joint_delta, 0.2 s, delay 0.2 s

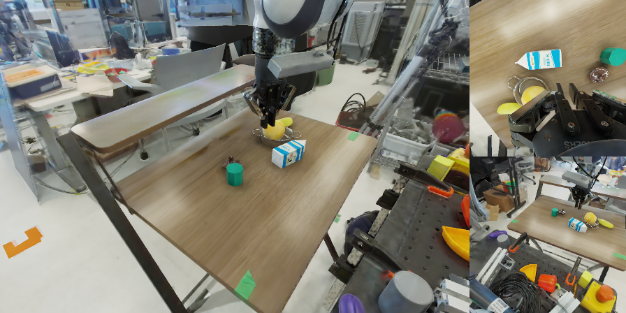R joints -2 39 3 -102 -5 140 18, 652 17 105, -1 0 -100, 23 97 0, 19. Camera 306 467 401, 58 -57 -58, -69 -72 1

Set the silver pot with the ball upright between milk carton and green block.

R443519509536487486366501
